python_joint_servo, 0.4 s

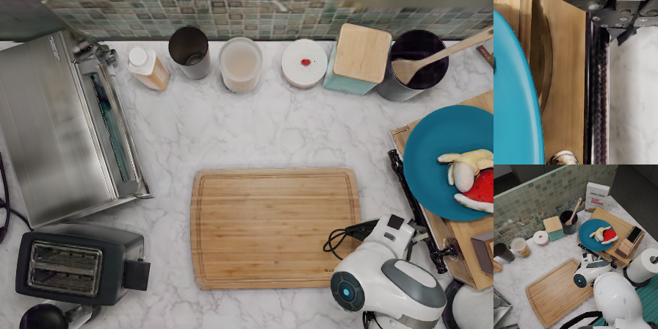R joints -32 9 -7 -143 -112 159 48, 404 -357 72, 25 -59 -77, -28 71 -64, 0. Camera 503 34 1070, 5 1 -100, 0 -100 -1
arm.servo_j([-0.553, 0.160, -0.121, -2.494, -1.961, 2.777, 0.840])
arm.gripper.move(0.000)

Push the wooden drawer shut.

arm.servo_j([-0.492, 0.062, -0.068, -2.609, -1.896, 2.684, 0.858])
arm.gripper.move(0.024)
